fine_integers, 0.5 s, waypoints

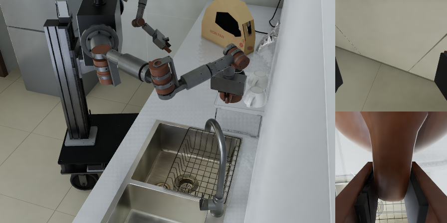R 666 -469 184, 10 22 -97, 92 -40 0, 17. L 446 550 -118, 69 0 -73, 0 -100 0, 72. Base. Head -49 40. Camera 351 -1738 1136, 3 78 -63, 100 -4 0
66625,-46866,18422,-25073,-16386,-3107,1733,44598,55048,-11778,29180,12,11627,7200,0,0,0,-8510,7000

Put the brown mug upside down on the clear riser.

66624,-46806,18118,-25063,-16363,-3142,2846,44626,55048,-11771,29176,11,11631,7200,0,0,1,-8488,6989
